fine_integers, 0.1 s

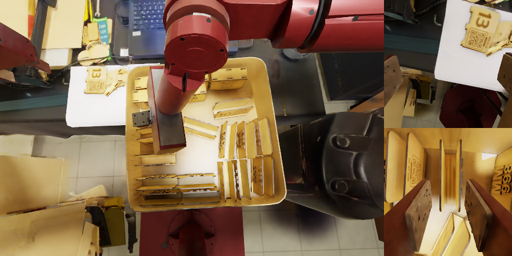R 451 80 141, -5 30 -95, 99 15 0, 25. L 573 370 180, 20 5 -98, 25 -97 0, 74. Base. Head 0 78. Camera 358 1 558, 21 -1 -98, -1 -100 0
45088,8038,14087,-18879,-21899,-2947,2501,57281,37010,18046,-30740,-3954,-3200,7400,0,0,0,-17,13593

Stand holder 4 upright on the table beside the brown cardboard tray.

45285,8105,13825,-18899,-21845,-2949,2368,57278,37007,18045,-30750,-3946,-3205,7400,0,0,-1,-1,13590
